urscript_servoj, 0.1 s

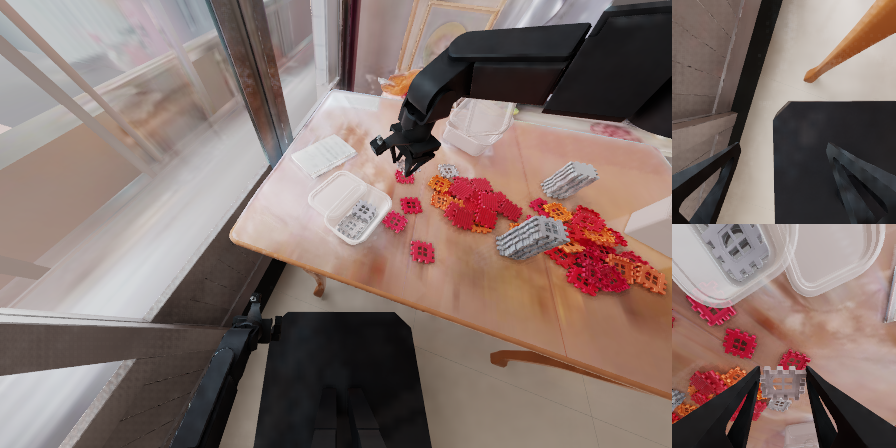R joints -89 28 103 -74 -63 64 59, 591 -146 80, 1 -1 -100, 92 40 0, 52. L joints -30 -8 3 88 8 -3 -41, 251 265 -295, 30 0 -95, -1 -100 0, 99. Torso joints 120. Base. Camera 219 24 422, 50 0 -86, 0 -100 0
servoj([-1.5518, 0.4885, 1.7981, -1.2916, -1.1040, 1.1173, 1.0231]) # right
rq_move(122) # right
servoj([-0.5266, -0.1463, 0.0460, 1.5315, 0.1387, -0.0565, -0.7088]) # left
rq_move(2) # left
set_torso([0.120])
set_base([0.000, 0.000, 0.0000])

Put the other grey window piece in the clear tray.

servoj([-1.5531, 0.4764, 1.7981, -1.3722, -1.1051, 1.1010, 1.0356]) # right
rq_move(153) # right
set_base([0.000, 0.000, -0.0002])
